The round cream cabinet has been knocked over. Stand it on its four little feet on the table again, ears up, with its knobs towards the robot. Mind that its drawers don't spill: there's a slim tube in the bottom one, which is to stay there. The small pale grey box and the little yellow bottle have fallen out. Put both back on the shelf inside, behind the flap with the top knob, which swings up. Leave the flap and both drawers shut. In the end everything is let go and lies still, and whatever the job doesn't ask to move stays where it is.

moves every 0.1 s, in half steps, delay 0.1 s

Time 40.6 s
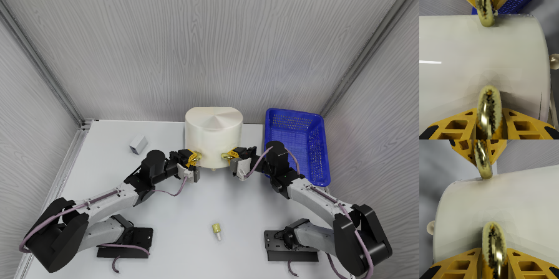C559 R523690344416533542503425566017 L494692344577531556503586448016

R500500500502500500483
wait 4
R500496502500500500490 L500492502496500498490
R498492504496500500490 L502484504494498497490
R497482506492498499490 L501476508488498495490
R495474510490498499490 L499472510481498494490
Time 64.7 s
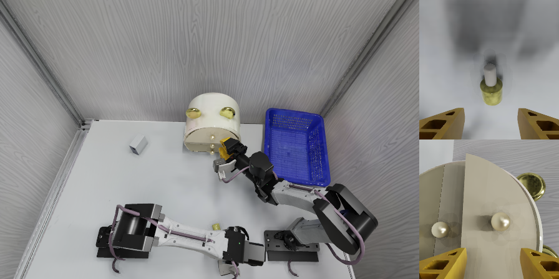C559 R516686354433514573503402521043 L516717276495596528403501478043

R481476510508498501500 L491512487494500505500
R486484503506498499500 L491512487494500505500
R490492499506498497500 L491512487494500505500
R488490499506498497500 L491512487494500505500
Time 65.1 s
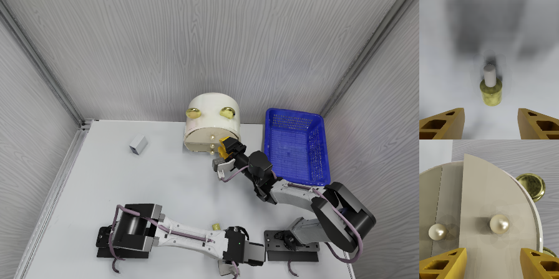C559 R516685355433513573503402520043 L516717275494596528403501478043

R488492499 L491512487494500505500
R490492499 L491510489496500504500
R490492499 L491508491
R490492499 L492506495
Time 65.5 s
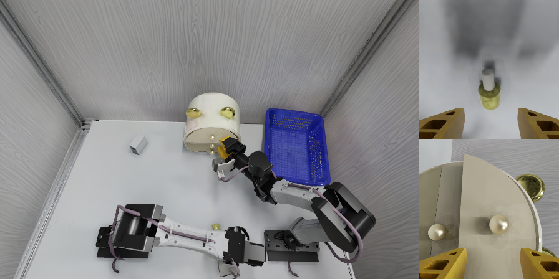C559 R516685354433513573503402520043 L516718275494596526403500477043

R490492499 L492506497
R490492499 L492506499
R492492501 L492506499
R494492503 L492506499
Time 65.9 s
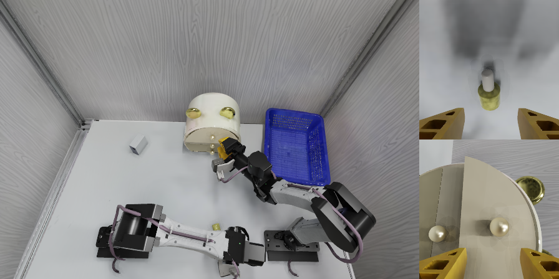C559 R515685354433513573502402519043 L516718274494596526403500477043

R494492505 L492506499
R496492504 L492506499
R496492504 L492506499
R496492504 L494504499
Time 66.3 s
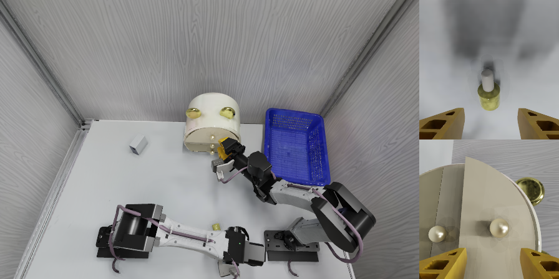C559 R515685354433513573501402519043 L516718274493596526403499477043

R496492504 L496504498
R496492504 L496502498
R496492504
R496494504
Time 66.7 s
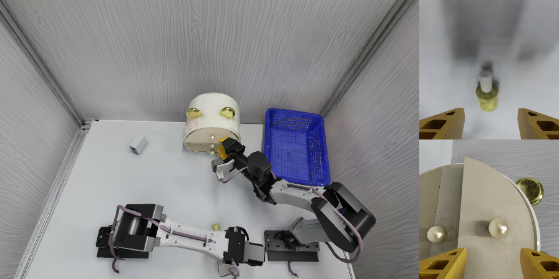C559 R515685354433512573502402518043 L516718274493596526403499477043

hold
hold
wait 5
R494500503 L514500499508498499500
R489500507498498502500 L526500498516496497500
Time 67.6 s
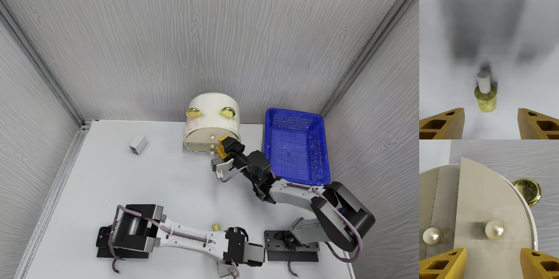C559 R514684355433512573502402518043 L515719274492596526403499477043

R479500514 L536516497526494498492
R473500516496496504500 L534526503534490499492
R472500519496496504500 L516540521530490501494
R473502518496496504500 L499546536524492504500
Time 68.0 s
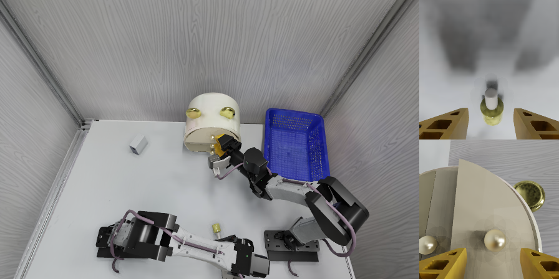C559 R511684357432512573502402518043 L518724272489593534403498475036

R477502516 L497536540516496501500
R481502514 L495530539512500501500
R485500509 L499520534508500501500
R488500505 L500512528508500501500
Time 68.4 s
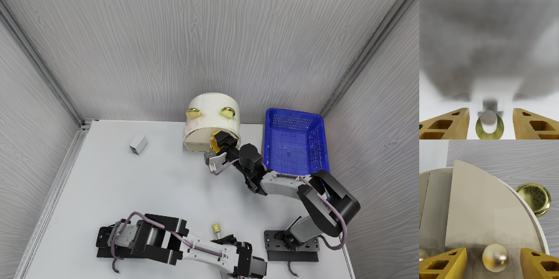C559 R508685361432512573502402519043 L517731274487591540404498473035

R494500503500498502500 L501508516504502500500
R498500502500500502500 L501506508502502500500
L501502508
L503500508
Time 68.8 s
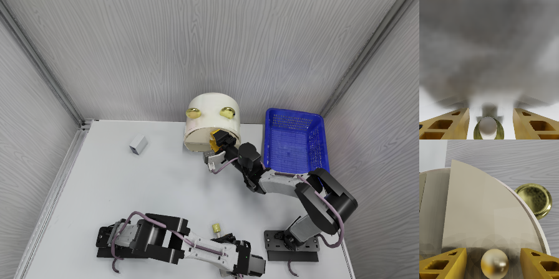C559 R507685362432512573502402518043 L516732275487591540404498472035

L505500508
L503500508
L505500508
L503500508
L503500508
L505500508
L505500508
L505500508
L505500508
L505500508
